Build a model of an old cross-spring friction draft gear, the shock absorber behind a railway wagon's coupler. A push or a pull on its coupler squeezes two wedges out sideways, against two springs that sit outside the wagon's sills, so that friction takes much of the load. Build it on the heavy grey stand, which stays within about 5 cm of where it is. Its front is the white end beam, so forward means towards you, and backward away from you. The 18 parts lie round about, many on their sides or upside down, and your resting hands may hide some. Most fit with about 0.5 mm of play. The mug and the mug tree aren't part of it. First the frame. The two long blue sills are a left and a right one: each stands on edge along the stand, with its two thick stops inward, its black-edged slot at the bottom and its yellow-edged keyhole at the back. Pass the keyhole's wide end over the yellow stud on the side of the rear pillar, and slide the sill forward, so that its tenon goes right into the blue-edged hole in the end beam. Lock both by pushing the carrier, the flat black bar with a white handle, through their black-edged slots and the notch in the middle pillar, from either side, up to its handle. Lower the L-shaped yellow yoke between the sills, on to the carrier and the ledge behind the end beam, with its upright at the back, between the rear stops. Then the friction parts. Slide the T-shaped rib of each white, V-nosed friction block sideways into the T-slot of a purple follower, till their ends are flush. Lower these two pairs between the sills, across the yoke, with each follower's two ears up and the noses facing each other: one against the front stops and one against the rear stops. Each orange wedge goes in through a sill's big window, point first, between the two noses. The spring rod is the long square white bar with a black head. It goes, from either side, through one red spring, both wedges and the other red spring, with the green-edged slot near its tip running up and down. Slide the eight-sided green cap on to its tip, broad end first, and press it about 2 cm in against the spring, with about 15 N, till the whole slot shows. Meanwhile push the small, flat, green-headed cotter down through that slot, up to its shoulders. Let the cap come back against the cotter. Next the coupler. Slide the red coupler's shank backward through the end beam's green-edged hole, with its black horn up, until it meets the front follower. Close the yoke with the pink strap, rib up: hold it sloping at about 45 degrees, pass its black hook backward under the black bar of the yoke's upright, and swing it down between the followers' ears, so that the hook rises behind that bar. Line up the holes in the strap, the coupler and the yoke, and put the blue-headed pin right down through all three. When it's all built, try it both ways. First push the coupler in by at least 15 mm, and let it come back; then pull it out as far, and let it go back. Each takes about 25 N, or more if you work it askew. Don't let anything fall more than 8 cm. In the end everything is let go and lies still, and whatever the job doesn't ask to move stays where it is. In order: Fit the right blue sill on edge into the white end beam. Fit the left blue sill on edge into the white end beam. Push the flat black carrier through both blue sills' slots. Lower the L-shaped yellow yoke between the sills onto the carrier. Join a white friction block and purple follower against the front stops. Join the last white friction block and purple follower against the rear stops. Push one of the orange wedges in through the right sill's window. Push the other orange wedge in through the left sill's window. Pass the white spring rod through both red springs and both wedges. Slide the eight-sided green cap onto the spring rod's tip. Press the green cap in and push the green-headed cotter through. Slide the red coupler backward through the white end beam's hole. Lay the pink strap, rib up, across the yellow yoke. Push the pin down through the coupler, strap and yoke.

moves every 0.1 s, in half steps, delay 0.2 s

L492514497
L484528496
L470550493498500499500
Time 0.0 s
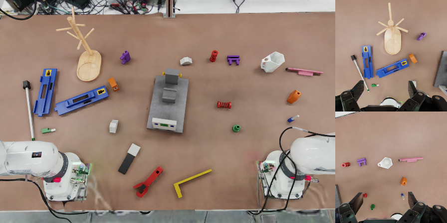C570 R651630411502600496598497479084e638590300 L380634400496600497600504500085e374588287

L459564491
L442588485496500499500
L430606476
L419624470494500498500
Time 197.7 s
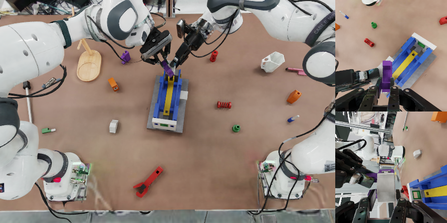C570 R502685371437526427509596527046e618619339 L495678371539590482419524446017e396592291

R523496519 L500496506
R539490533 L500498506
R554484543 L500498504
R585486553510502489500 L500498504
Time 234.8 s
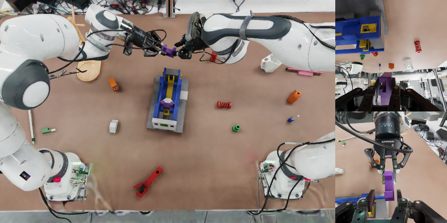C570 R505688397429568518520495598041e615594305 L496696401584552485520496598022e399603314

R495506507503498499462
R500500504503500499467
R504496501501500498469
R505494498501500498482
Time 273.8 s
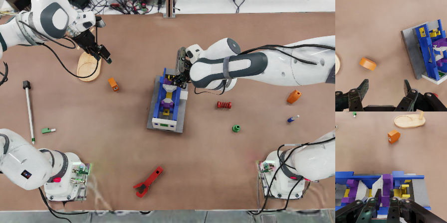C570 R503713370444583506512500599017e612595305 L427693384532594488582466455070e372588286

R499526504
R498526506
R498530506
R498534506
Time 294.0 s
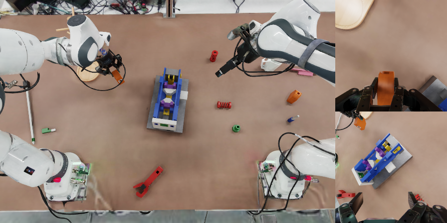C570 R548679364449586491568546558084e629588264 L437721386518598500583485553033e383591297

R351448535426550515500 L644414474504502455490
R359456529435540510500 L644410480505502453490
R368466524444530507500 L644408485505500453490
R393492512458520504500 L647406488504500455490
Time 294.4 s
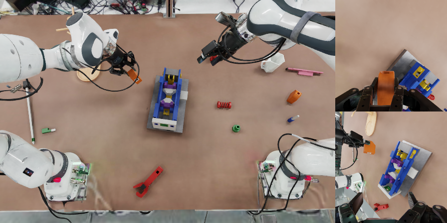C570 R531671368438577482572564526084e627587277 L457709380539592499578467553033e383589291

R414514502467514503500 L648408491505498457490
R437528496478508501500 L638418495505498463490
R450534497485506499500 L624426499505498470490
R466526500490506498500 L598444506506498479490
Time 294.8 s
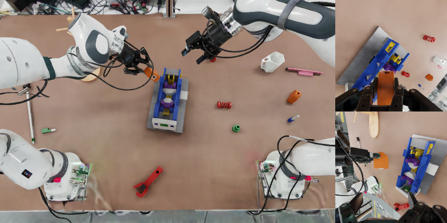C570 R516669368434570474571570506084e624588288 L482693374563578499567447552033e383588287

R474516501492504499500 L580458514506496485490
R482510504492504497500 L561472520505496491490
R485508507492504497500 L549482524504494495490
R486508508492504497500 L534494529503494497490
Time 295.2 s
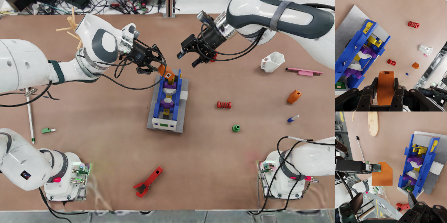C570 R514672367433570473571570505084e623589291 L494684370570571498562440551033e384588287

R487508506492504497500 L522504532503494499490
R487508506494504498500 L515512533502492501490
R490508505 L514514533502492501490
R494506504 L514514533502492501490
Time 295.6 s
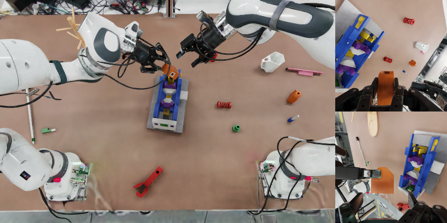C570 R513672368433569473572570502084e623589292 L498681370572569499561438550033e384588286

L514514533502494501490
L513514528
R504500500 L510510521
R507500498 L506504513
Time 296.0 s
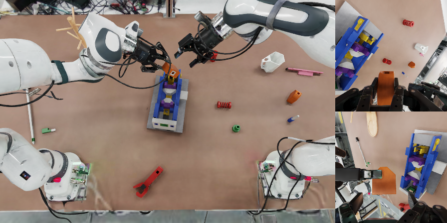C570 R511673368433569472572570500084e622589294 L498682372572570501560438551033e385589287

R507500498 L500498504
R507500498 L498494499
R505500498 L495494496
R505500498 L493496495
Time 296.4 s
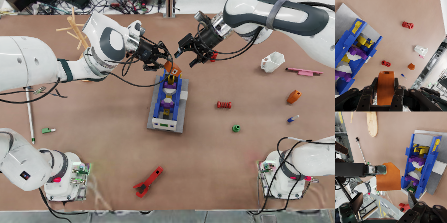C570 R511673369433569472572570500084e622589294 L500683374572570501559438551033e387590290

R505498498 L493496495
R505498498 L493496495
R503498497 L493496495
R503498497 L493496495
R503500497 L493498495
R503500497 L493500495
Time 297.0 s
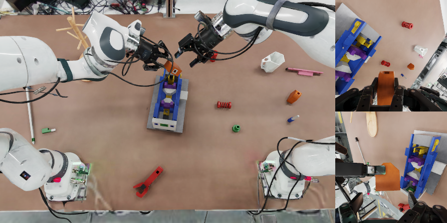C570 R511672369433569473572569501084e622589294 L500683374572570501559438551033e387590290

R503502497 L494502493
R503504497 L494504493
R503504497 L496502494
R503502499 L497502497
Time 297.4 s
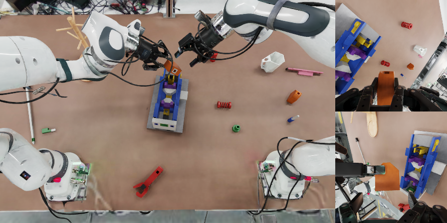C570 R511672369433569473572569501084e622589293 L500682374572570502559438551033e387589289

hold
hold
hold
hold
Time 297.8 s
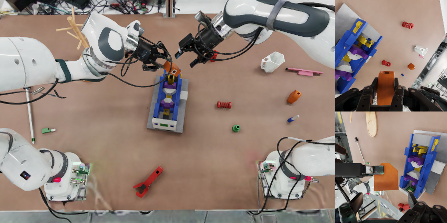C570 R512672368434570473572569501084e622589293 L499683374572570501559438551033e386589289

R485512494502498501500
R470526489506498502500
R461534486
R456538486
R457536489
R461532496
R464528500498498506500
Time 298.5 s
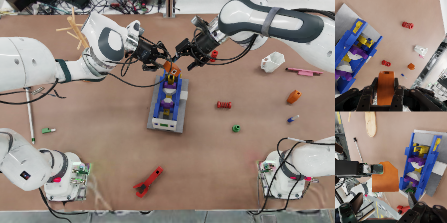C570 R508676366434571475573568503084e621589293 L499683374572570501559438551033e386589289

R465526502498498506500
R465524502498498506500
R465522502498498506500
R467518503497498508500
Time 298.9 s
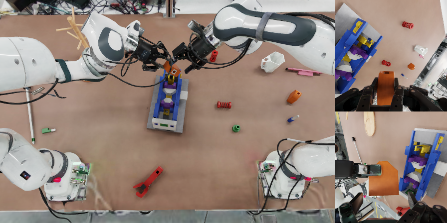C570 R506680364435572475573568503084e620590294 L499683374572570501559438551033e386589289

R467516503497498508500
R471512504497498508500
R473508505499498508500
R473506505499498508500
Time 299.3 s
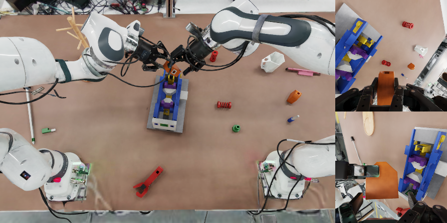C570 R505682364435572475574568503084e620590295 L499683374572570501559438551033e386589289

R475504506499498508500
R475504506499498508493
R476502506499498508493
R478502507497498508492
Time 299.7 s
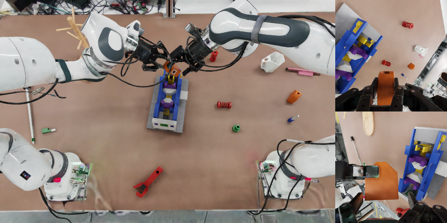C570 R504682363435572475574568503084e619590296 L499683374572570501559438551033e386589289

R482500508498498506500
R486498508499498504460
R492496505499498502460
R497494501499500502460
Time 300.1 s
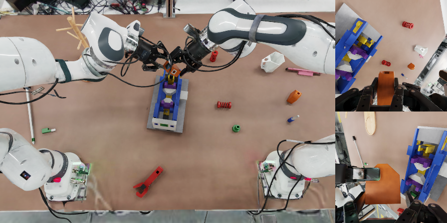C570 R502683364434570474572569503075e619591298 L499683374572570501559438551033e386589289

R503498497500500500460
R504496495500500500460 L504498500
R504496495500500500460 L504498500
R504496495 L504498500
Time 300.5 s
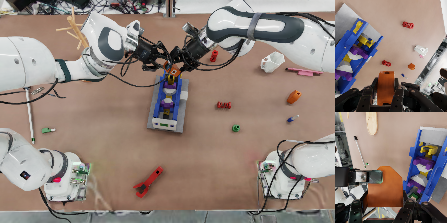C570 R501683365433569473571570503061e618592299 L499683374572570501559438551033e386589289

R504496495 L504498500
R504496495 L504498500
R504496495 L504498500
R504496495 L504498500
R504498495 L504498500
R504498495 L504498500
R504498495
R503498497
R503498497
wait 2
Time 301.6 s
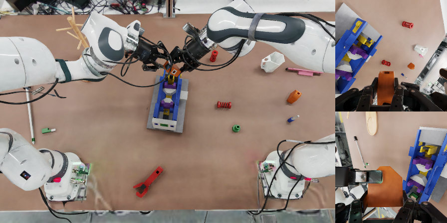C570 R501682365433569474571570503061e618591299 L500683373572570501559438551033e386589289

hold
hold
L499500502500500500516
L500500500500500500516
L487488500500500500516
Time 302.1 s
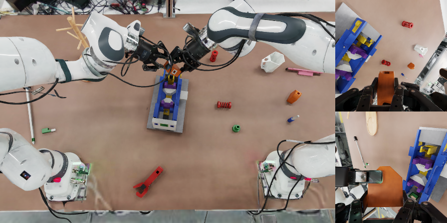C570 R501682365433569474571570503061e619591298 L500682373572570501559438551033e386589289

L475478499500500500511
R502502505 L448464496
R502504505 L427448495
R502506505 L384440496507512509500
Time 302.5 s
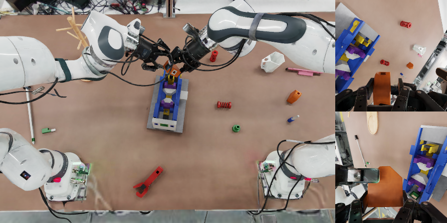C570 R501682364432568473571571503061e619591298 L500681374573569501559437551049e386589288

R503510503 L348438497517522519500
R515524501506496496490 L316480503528540529522
R522534499512492496490 L300528505536552537522
R535548498524484494490 L302572506539564540522
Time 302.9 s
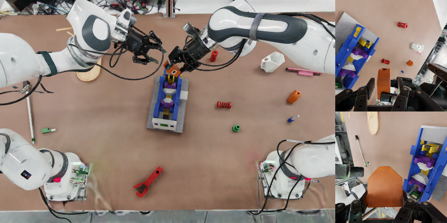C570 R501682363432569473571571503061e619591298 L489671376571570500563436543048e380588284

R546556498532480493490 L310596507538572542510
R558566494546470491490 L316600507535576543500
R565570490555460488490 L319596510534580542500
R570572483565450486490 L331590513527574538500
